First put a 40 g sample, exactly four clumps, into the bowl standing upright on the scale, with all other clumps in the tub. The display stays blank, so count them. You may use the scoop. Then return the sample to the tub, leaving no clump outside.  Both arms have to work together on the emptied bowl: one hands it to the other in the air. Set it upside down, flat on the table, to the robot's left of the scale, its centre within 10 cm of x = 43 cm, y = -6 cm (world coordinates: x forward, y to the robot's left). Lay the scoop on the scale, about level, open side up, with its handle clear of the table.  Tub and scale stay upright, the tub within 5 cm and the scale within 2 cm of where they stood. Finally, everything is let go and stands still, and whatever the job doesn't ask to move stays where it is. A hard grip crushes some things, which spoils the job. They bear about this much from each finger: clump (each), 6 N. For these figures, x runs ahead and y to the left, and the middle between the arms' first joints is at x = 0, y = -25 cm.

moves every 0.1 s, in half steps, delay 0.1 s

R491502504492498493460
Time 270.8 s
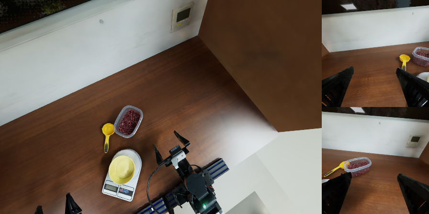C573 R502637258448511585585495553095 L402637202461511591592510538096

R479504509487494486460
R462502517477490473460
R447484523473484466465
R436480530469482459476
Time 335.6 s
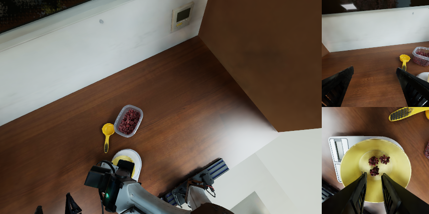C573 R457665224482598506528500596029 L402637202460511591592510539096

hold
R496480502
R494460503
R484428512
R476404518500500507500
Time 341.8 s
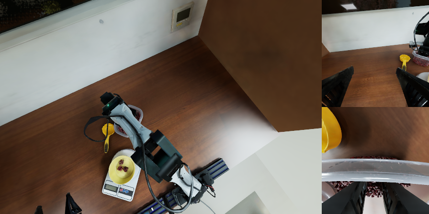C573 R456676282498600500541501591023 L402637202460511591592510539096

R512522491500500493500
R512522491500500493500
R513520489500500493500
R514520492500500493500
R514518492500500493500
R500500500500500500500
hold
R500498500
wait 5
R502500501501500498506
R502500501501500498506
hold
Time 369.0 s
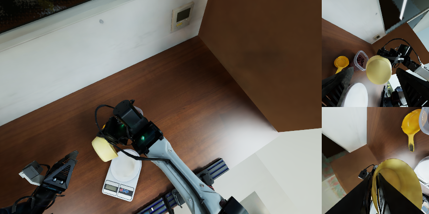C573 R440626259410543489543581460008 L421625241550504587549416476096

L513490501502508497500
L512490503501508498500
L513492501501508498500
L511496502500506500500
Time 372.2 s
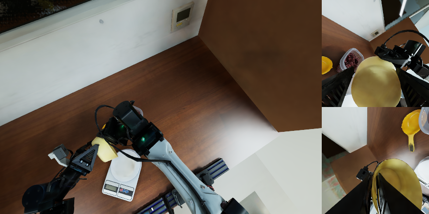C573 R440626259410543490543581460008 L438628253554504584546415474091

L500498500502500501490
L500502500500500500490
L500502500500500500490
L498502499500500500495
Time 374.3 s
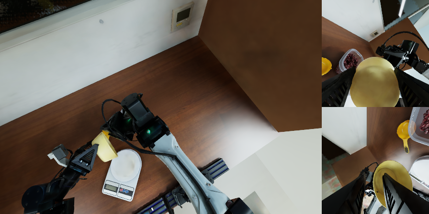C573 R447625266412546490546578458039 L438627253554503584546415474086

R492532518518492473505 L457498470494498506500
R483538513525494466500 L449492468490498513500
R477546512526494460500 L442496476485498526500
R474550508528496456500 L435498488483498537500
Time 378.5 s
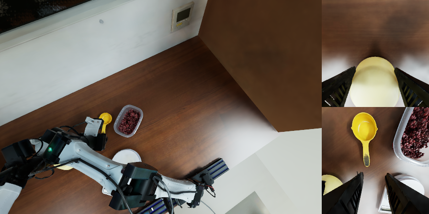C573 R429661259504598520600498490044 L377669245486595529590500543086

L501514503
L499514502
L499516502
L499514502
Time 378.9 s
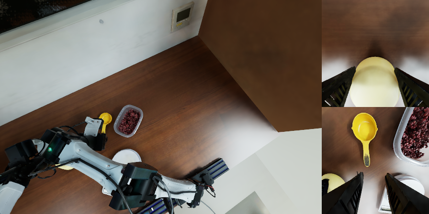C573 R429660259504598521600498490044 L377672245486595529590500543086

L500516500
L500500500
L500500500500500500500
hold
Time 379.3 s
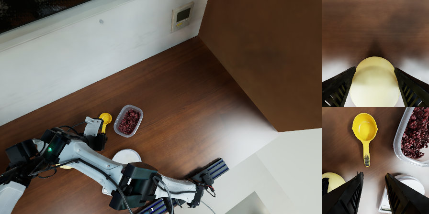C573 R429660259504598521600498490044 L376672245485594530590501543086

hold
R493510512504500500500 L500500500500500500514
R486518524509500501500 L500500500500500500510
R481534545515500497500 L499486506500500500506
R475542562523500497500 L495472513
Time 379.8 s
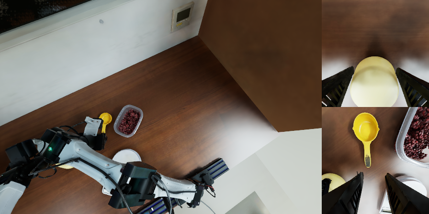C573 R426663261503597522600499490044 L377672245485594530590501543095

R481548565523500497500 L494442515
R486550564521500496500 L490412522508500502500
R498548555515500495500 L496400502515500506500
R504546549512500495500 L501392487522500510500
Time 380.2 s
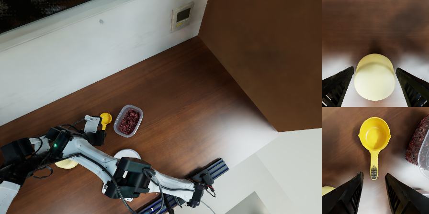C573 R422673268504595530600499491044 L377667245487596526590501543095

R508538537508500498500 L512388447535500516500
R514532527505500496500 L522400414544500521500
R523526516502500492500 L525418394544500521500
R520518514502500492500 L526430395543502518500
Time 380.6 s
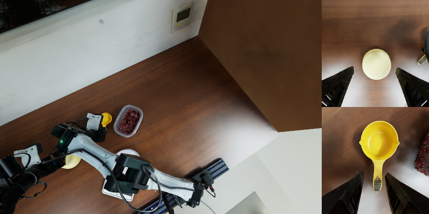C573 R421676271502595532600501490044 L380653232477587544590502544095

R519514511502500492500 L525444413538504515500
R518512513502500492500 L525454429532506512500
R518512513502500492500 L520462454524506510500
R518512513502500492500 L515470470519506507500
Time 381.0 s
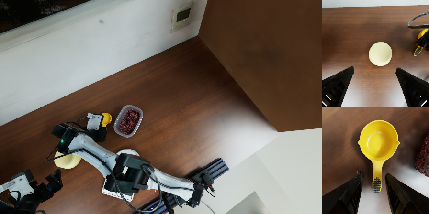C573 R421677271502595533600501491044 L383647218470576557590502544095

R515510511503500495500 L508476486514504504500
R513508505 L505480496511504502500
R506504501 L503482502509504501500
R499494502 L502482504508504502500
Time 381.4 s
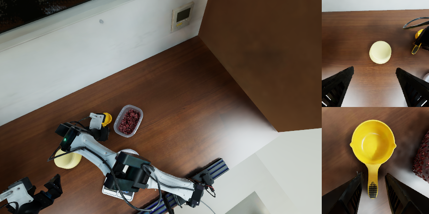C573 R424679272506594533600497491044 L384646216470574560590501544095

R496490502 L502482504508502502500
R495492501 L502482504508502502500
R497492501 L502486501506502501500
R497492501 L502492501
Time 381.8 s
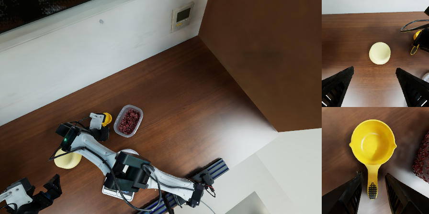C573 R423679273506594534600497491044 L384644217470572562590501543095

R498492499
R498492499
R498492499
R497490501
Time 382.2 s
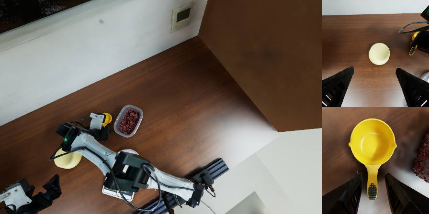C573 R423680272506594533600497491044 L384644217470572563591500542095

R497490501
R497490501
R497490501
R497490501
R497490501
R497492501
R497494501
hold
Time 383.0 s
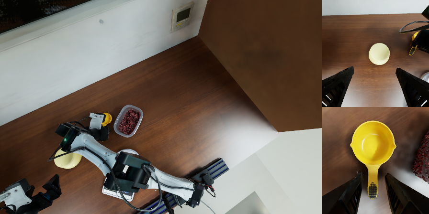C573 R423679273505594534600498491044 L384644217470572563591501542095

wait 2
R500498500500500500495
R500498500500500500495
R498498499500500500492
R498498499500500500492
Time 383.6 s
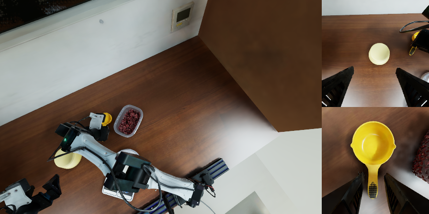C573 R423679273505594534600498491039 L384644217470572563591501542095

R498498499500500500492
R497498501500500500492
R497498501500500500492
R500502500500500500492
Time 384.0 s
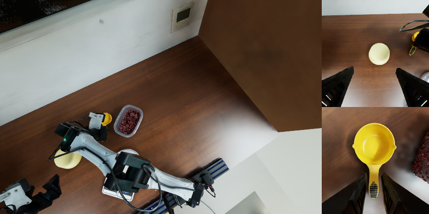C573 R422677273504594534600499491025 L384644217470572563591501542095

R503508499498500499492
R504508498498500499492
R504508498499500497492
R505508496499500497495
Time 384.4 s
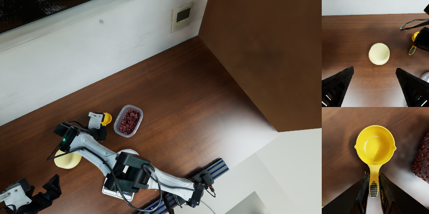C573 R422677273504594534600499491019 L384644217470572563591501542095

R504508498498500499495
R502490492498500499506
R502472485
R501444466
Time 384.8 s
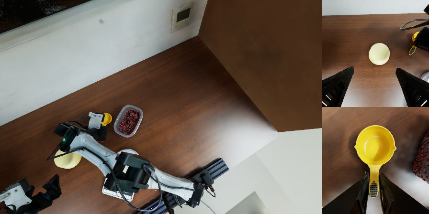C573 R424677272507594533599496491019 L384644217470572563591501542095

R492416454
R495404425504502509500
R498398404506500513500
R526420392504502509500
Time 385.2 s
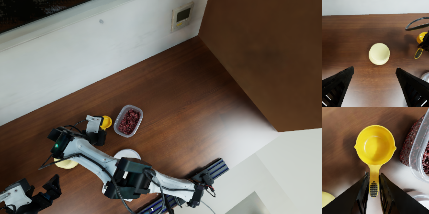C573 R425666262506594533600497492019 L384644217470572563591501542095

R552448391502504504500
R573476402503506502500
R579490407504506505500
R585496413502506504500
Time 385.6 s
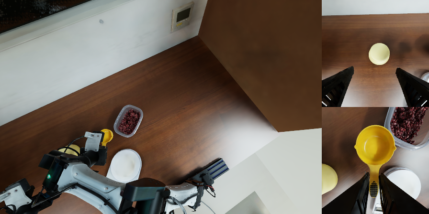C573 R437660244506594532600496493019 L384644217470572563591501542095

R588498417504506505500
R579508428504506505500
R570516435503506502500
R548532454503506502500
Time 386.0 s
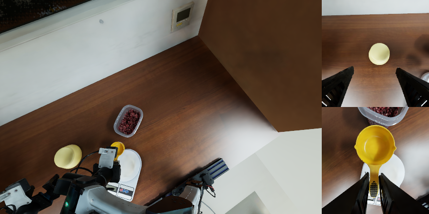C573 R450660232506594533600497492019 L384644217470572563591501542095

R532542468503506502500
R520540482503504502500
R515532486
R505516491
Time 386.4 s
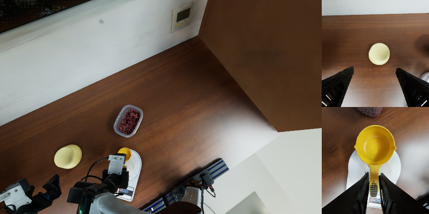C573 R456666227506594533600497491019 L384644217470572563591501542095

R500506496
hold
hold
hold
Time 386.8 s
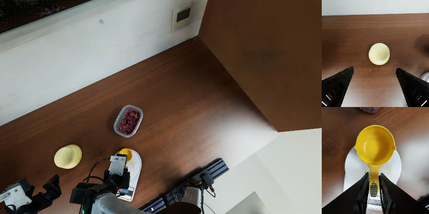C573 R456668226506594533599497490019 L384644217470572563591501542095

hold
hold
hold
hold
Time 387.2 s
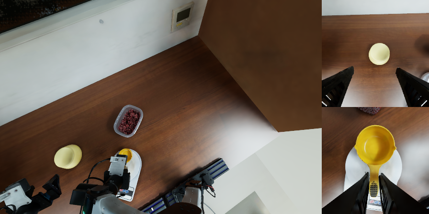C573 R456668226505594534599498490019 L384644217470572563591501543095

hold
R500502507
R501506514
R503506515500500500528
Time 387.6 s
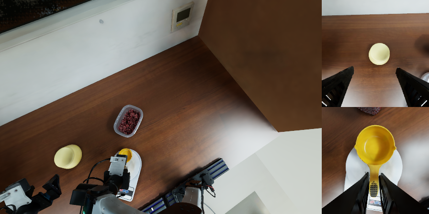C573 R456668226505594534599499490019 L384644217470572563591501543095

R503504511501500498528
R504500509499500497515
R502500508
R502500508
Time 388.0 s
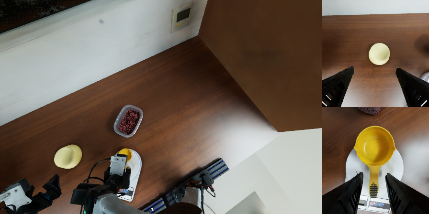C573 R456668226504594535599499490045 L384644217470572563591501543095

R502500508
R504478505
R503456502
R503426502501496503500
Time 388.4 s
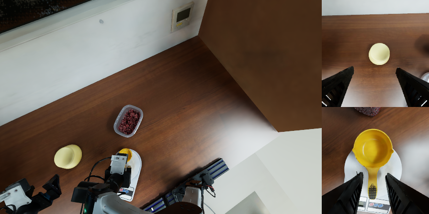C573 R459667227508594534599495490045 L384644217470572563591501543095

R495404504501494510500
R506412513506482510525
R516428521510472510525
R536448533515456506512
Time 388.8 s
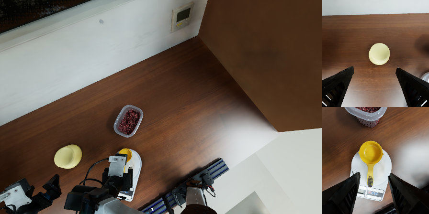C573 R459653228499593536600502496070 L384644217470572563591501543095

R554466538520444502500
R561474542523434500500
R563474543524428498500
R565476543528424495500
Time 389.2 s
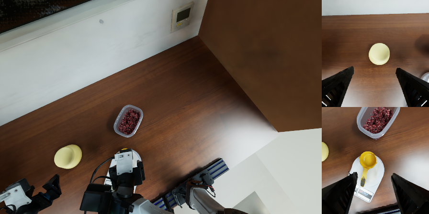C573 R469646235481588544597510523070 L384644217470572563591501543095

R563478539526422494500
R558484531526420492500
R550486525521420491500
R537494512517426491500
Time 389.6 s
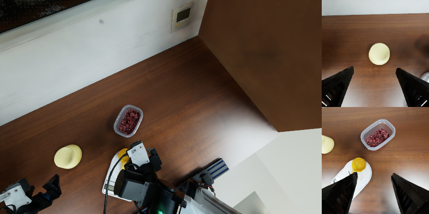C573 R479640244466580549587507548070 L384644217470572563591501543095

R524498502513430494500
R508502493507442495500
R500504488505452496500
R490506485499464497500
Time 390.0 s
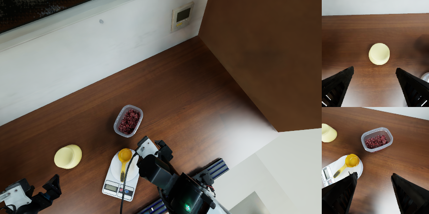C573 R486637248456577546571499570070 L384644217470572563591501543095

R487510486497474498500
R487510486496482500500
R488510489495488501500
R490510490495492501500
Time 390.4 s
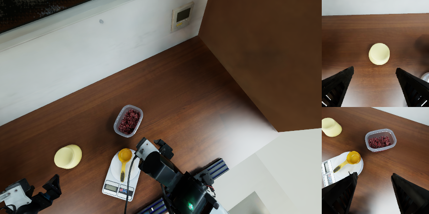C573 R486637247453577543565497576070 L384644217470572563591501543095

R489508491495494501500
R491508492495496501500
R494506494
R496506495
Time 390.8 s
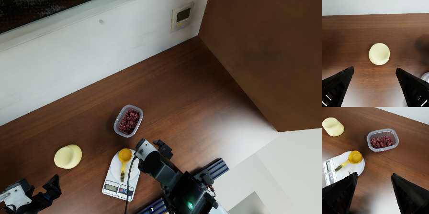C573 R485638246451577541564499577070 L384644217470572563591501543095

R498504499
hold
hold
hold
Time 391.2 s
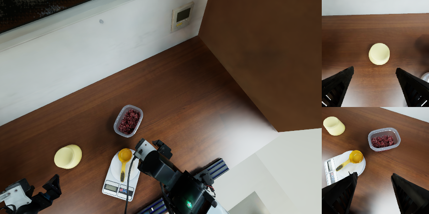C573 R485639246451577540563500577070 L384644217470572563591501543095

hold
hold
hold
hold
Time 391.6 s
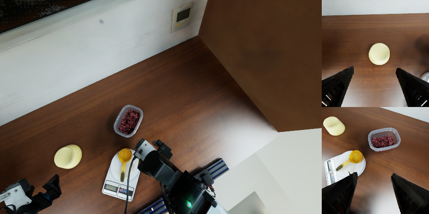C573 R485639246451577540563500577070 L384644217470572563591501543095

hold
hold
hold
hold
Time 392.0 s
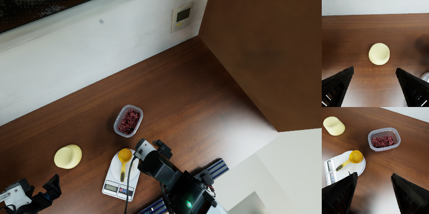C573 R485639246451577540563500577070 L384644217470572563591501543095

hold
hold
hold
hold
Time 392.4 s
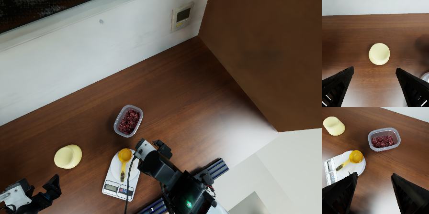C573 R485639246451577540563500577070 L384644217470572563591501543095

done
